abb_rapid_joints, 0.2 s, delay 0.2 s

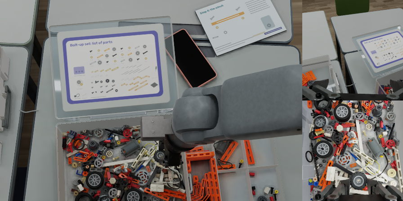R joints 56 81 -108 106 97 -31 -8, 360 45 112, 0 21 -98, 100 -3 -1, 29. L joints 136 -49 -111 -124 -58 30 44, 304 438 322, 76 -31 -57, -39 -92 -1, 101. Camera 117 82 1223, 32 -2 -95, -6 -100 0
T_ROB_R: MoveAbsJ [55.8,80.8,-108.1,106.0,96.5,-30.5,-8.4], vmax, fine, tool0;
T_ROB_R: g_MoveTo 28.9;
T_ROB_L: MoveAbsJ [136.0,-49.0,-111.3,-123.7,-58.1,30.3,44.4], vmax, fine, tool0;
T_ROB_L: g_MoveTo 101.0;

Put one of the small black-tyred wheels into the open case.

T_ROB_R: MoveAbsJ [50.9,85.8,-106.2,104.6,97.1,-29.1,-4.5], vmax, fine, tool0;
T_ROB_R: g_MoveTo 0.0;
